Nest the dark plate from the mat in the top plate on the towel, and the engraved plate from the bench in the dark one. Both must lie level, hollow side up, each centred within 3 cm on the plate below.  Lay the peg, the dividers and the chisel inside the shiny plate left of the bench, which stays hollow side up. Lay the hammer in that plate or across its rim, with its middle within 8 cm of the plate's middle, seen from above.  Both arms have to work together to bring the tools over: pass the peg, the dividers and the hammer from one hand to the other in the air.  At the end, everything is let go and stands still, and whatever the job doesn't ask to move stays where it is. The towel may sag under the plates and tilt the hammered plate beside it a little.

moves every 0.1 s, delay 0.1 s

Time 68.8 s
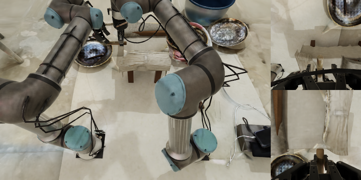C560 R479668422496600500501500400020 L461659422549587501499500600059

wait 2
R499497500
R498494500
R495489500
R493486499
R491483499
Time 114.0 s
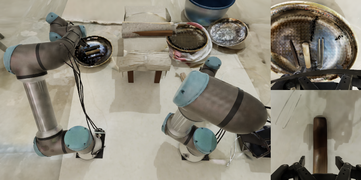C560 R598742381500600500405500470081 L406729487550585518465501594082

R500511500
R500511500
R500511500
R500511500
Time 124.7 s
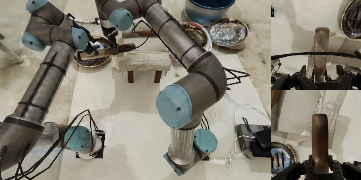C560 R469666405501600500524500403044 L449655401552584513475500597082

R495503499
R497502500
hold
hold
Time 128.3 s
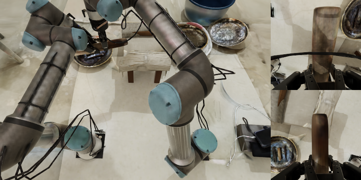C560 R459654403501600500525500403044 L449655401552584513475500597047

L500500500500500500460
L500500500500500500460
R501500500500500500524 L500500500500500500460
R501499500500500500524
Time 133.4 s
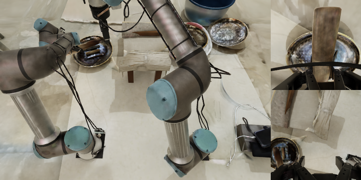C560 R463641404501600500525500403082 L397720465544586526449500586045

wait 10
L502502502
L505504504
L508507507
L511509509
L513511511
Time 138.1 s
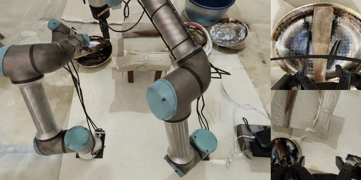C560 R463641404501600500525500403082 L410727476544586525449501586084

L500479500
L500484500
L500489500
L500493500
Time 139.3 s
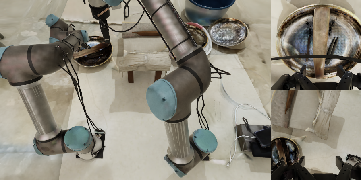C560 R463641404501600500525500403082 L410721476544586525449501586083

hold
hold
hold
hold
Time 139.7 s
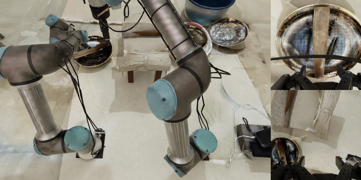C560 R463641404501600500525500403082 L410721476544586525449500586083

hold
hold
hold
hold
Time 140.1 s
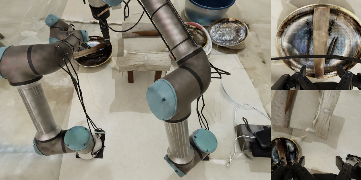C560 R463641404501600500525500403082 L410721476544586525449500586083

done
